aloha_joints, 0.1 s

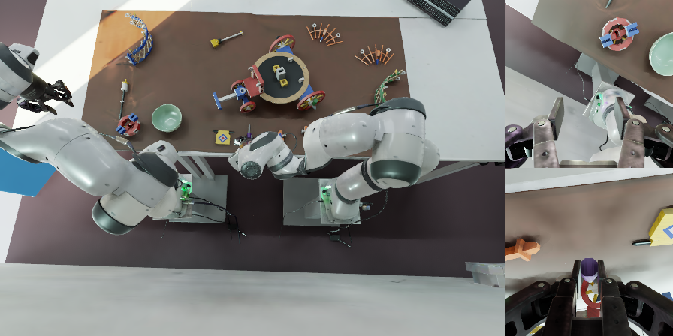R joints 26 -3 51 -145 -61 138 -47, 202 39 58, 63 4 -77, 6 99 10, 20. L joints 40 -46 7 -129 4 84 19, 168 650 367, 1 -1 -100, 51 -86 1, 55. Camera -219 11 1142, 25 1 -97, 3 -100 0
[0.695, -0.805, 0.127, -2.259, 0.063, 1.471, 0.331, 0.62, 0.456, -0.052, 0.885, -2.533, -1.071, 2.408, -0.818, 0.22]

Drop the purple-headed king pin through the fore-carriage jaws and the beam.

[0.695, -0.805, 0.127, -2.259, 0.063, 1.471, 0.331, 0.62, 0.443, -0.046, 0.883, -2.491, -1.055, 2.380, -0.637, 0.00]
